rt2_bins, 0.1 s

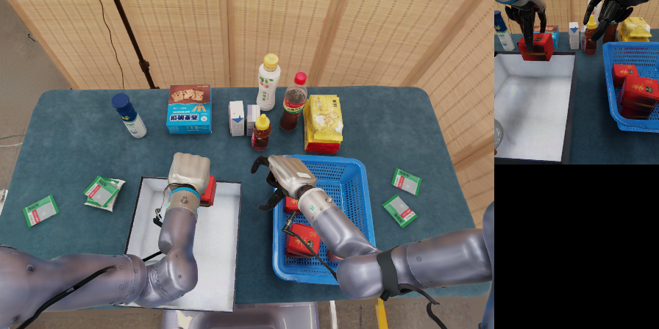R 416 -87 214, -4 78 -62, 100 5 0, 81, tips -24 77 130, -35 143 135, -34 80 85, -48 80 71, -62 79 58. L 449 54 175, -2 1 -100, 97 -24 -2, 68, tips -6 80 131, 8 138 143, 19 78 94, 34 77 79, 51 79 68. Camera 199 -22 831, 41 -7 -91, -12 -99 2

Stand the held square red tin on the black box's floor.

0 123 119 129 127 128 141 39 128 128 128 128 128 128 128 128 128 128 128 128 128 128 128 128 136 125 128 128 128 197 128 128 128 128 128 128 128 128 128 128 128 128 128 128 128
